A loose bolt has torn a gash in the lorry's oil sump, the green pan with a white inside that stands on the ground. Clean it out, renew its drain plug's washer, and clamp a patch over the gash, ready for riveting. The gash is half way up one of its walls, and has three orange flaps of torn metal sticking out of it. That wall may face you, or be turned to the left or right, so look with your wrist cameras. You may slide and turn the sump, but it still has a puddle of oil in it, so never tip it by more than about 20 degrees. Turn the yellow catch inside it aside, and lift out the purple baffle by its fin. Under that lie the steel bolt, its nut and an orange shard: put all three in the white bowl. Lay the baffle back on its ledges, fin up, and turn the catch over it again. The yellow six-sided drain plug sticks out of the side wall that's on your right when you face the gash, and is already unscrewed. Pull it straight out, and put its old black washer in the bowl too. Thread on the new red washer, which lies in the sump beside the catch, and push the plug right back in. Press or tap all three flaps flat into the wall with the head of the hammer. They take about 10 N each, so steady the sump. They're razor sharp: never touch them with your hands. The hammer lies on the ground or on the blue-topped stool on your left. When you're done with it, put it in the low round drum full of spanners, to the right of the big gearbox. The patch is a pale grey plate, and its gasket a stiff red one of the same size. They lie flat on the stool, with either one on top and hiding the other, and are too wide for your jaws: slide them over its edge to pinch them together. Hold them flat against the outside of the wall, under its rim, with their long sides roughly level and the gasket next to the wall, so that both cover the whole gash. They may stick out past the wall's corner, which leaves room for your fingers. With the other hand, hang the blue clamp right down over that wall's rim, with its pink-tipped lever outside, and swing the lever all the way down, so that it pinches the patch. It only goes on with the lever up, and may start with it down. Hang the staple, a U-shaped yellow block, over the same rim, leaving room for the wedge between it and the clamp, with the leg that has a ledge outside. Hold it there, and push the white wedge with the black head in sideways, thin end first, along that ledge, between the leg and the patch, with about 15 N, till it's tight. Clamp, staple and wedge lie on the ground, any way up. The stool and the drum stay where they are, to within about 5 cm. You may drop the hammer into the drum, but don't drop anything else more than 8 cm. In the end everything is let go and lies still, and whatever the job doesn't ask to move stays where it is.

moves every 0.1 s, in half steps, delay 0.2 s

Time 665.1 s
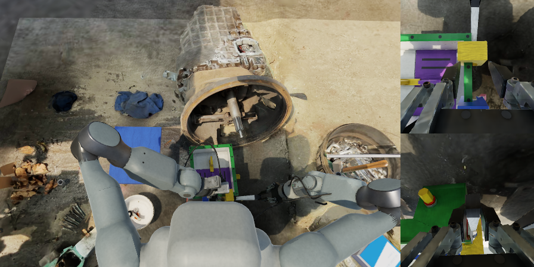C568 R558862318437577496505499400019e630723286 L519839316547588504509499400040e415716329

L516518503500500500521
L514518502500498500506
L513516502
L512516499
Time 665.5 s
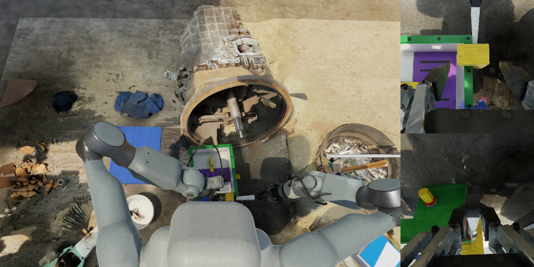C568 R558862318437577496505499400019e630723286 L522842317547588504509500400070e418718330

L509516500
L509514500
L506512501
L506512501
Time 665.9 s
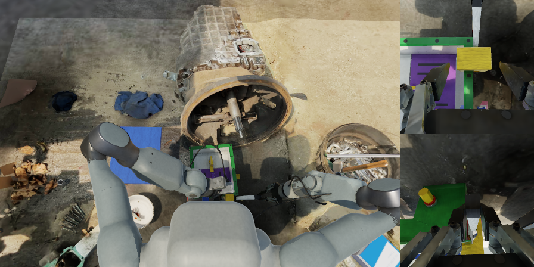C568 R558862318437577496505499400019e630723286 L524845317547588504509499400071e420720331

L504510500
L505508498
L504508500
L504510500e495520496
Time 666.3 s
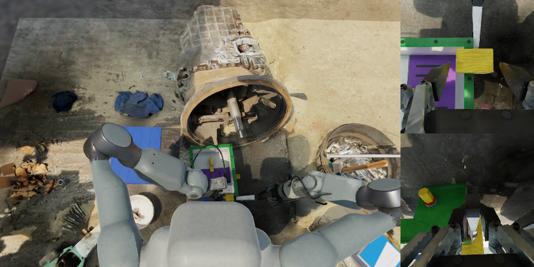C568 R558862318437577496505499400019e630723286 L525847317547588504509499400071e421723331

L504510500e495522496
L505510498
L504510500
L505510498
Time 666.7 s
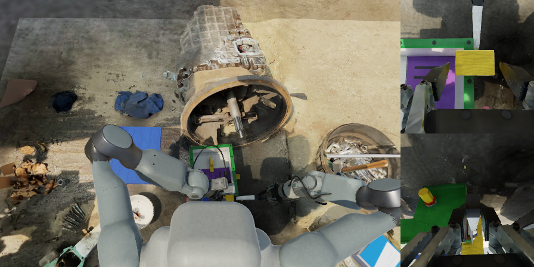C568 R558862318437577496505499400019e630723286 L525849317547588504509499400071e422725331

L505508498
L505508498
L507510499
L504506500
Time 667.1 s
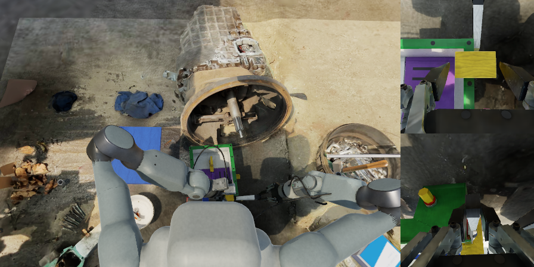C568 R558862318437577496505499400019e630723286 L526850317547588504509499400071e422726331

Le495510496
Le493510497
hold
hold
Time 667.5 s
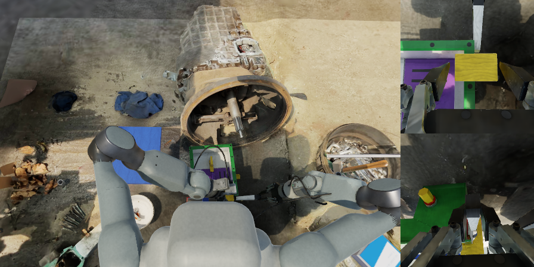C568 R558862318437577496505499400019e630723286 L527851318547588504509500400071e423727331

hold
L498502499500500500460
L500502500500500500460
L500500500500500500460
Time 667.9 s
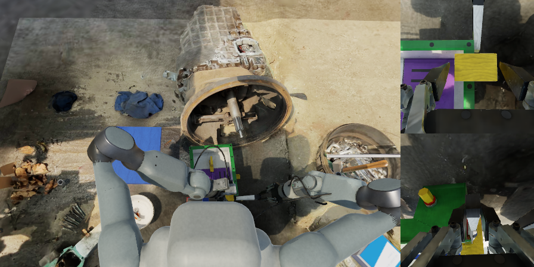C568 R558862318437577496505499400019e630723286 L527851317547588504509499400060e422728330

L500500500500500500460
L500500500500500500460
L500500500500500500460
hold
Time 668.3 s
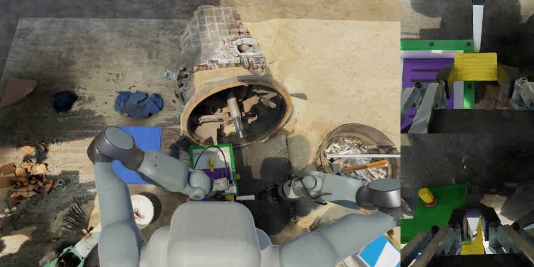C568 R558862318437577496505499400019e630723286 L527851317547588504509499400052e422728330

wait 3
L496502498
L494506499
L492508498
L488510497
L490510497
L490510497
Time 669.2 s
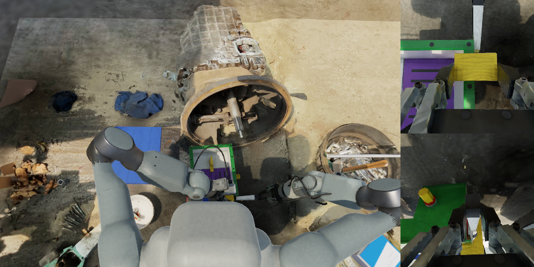C568 R558862318437577496505499400019e630723286 L527851317548588504509500400052e421728330

L490510497
L490510497
L490510497
L490510497
L490510497
L490510497
L490510497
R494500499 L490510497
R488500501501500503490 L490510497
R486500502 L490510497
R488500501 L490510497
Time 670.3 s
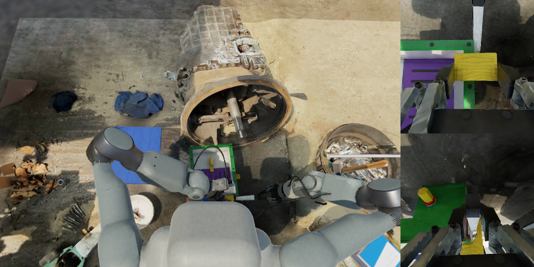C568 R557862318436577497505500400019e630723286 L527851317548588504509500400052e421728330

R488500501 L490510497
R485500499 L490510497
R485500499 L490510497
R487500500 L490510497
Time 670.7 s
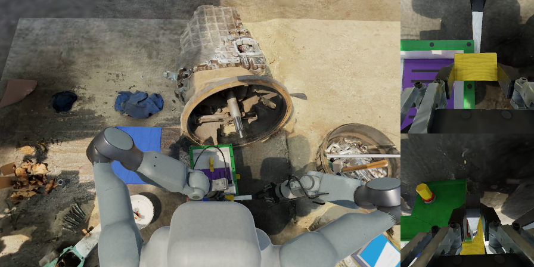C568 R554861318436576497505500400019e629723287 L527851317548588504509500400052e421728330

R489500499 L490510497
R487500498 L490510497
R486502498 L490510497
R485500499 L490510497
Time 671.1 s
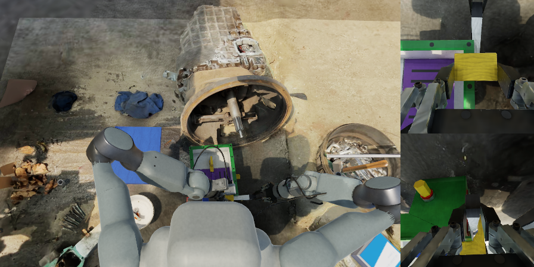C568 R552861318436576497505500400019e629723288 L527851317548588504509500400052e421728330

R487502498 L490510497
R487502498 L490510497
R486502498 L490510497
R487502498 L490510497
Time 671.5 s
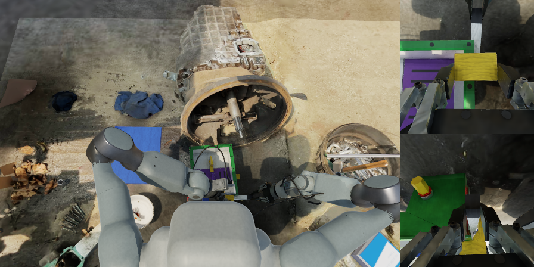C568 R549861318436576497505500400019e628724289 L527851317548588504509500400052e421728330

R487502498 L490510497
R487502498 L490510497
R486502498 L490510497
R487504498 L490510497
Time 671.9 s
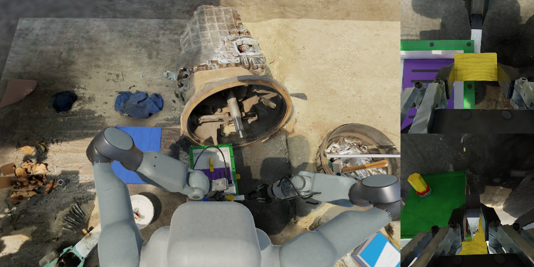C568 R546861318436576497505500400019e627724290 L527851317548588504509500400052e421728330

R487504498 L490510497
R487504498 L490510497
R486502498 L490510497
R487502498 L490510497
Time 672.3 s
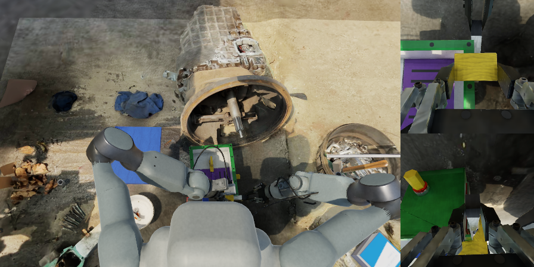C568 R543862317436576497505500400019e627725291 L527851317548588504509500400052e421728330

R487502498 L490510497
R487502500 L490510497
R487502500 L490510497
R485500499e500508496 L490510497
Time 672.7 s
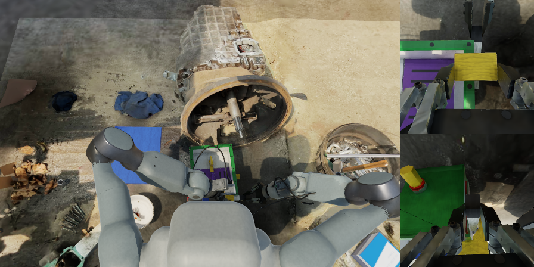C568 R541862317436577497505499400020e626726292 L527851317548588504509500400052e421728330

R480498499e500508496 L490510497
R482496500 L490510497
R480496499 L490510497
R476496499 L490510497
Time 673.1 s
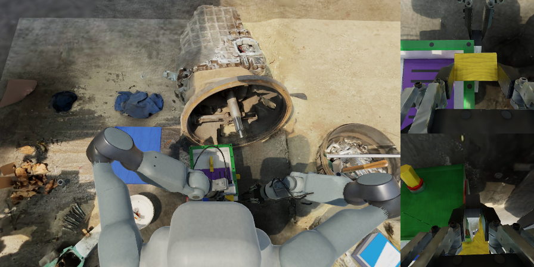C568 R539863317437577497504499400020e626727292 L527851317548588504509500400052e421728330

R500500500500500500490 L490510497
R500500500 L490510497
L490510497
L490510497
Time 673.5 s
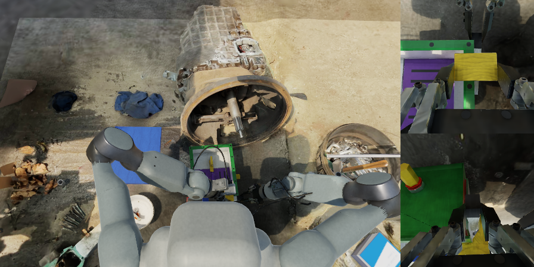C568 R539863317437577497504499400020e625727292 L527851317548588504509500400052e421728330

L490510497
R494498499 L490510497
R490496497 L490510497
R486496498 L490510497
R484494497 L490510497
R479492497 L490510497
R478492496 L490510497
R476490495 L490510497
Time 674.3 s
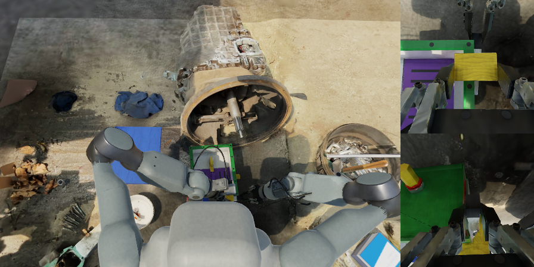C568 R538863317438578497504499400020e625727292 L527851317548588504509500400052e421728330

R476490495 L490510497
R476488495 L490510497
R474488494 L490510497
R472486493 L490510497
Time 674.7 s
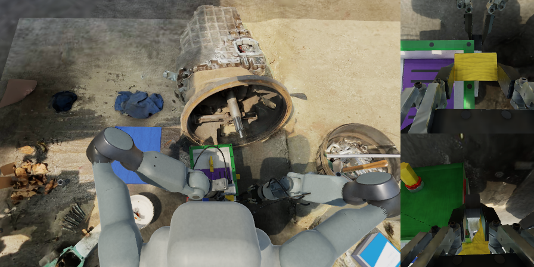C568 R538863317438579497504499400020e625727293 L527851317548588504509500400052e421728330

R470488492 L490510497
R469488494 L490510497
R469488494 L490510497
R469488494 L490510497
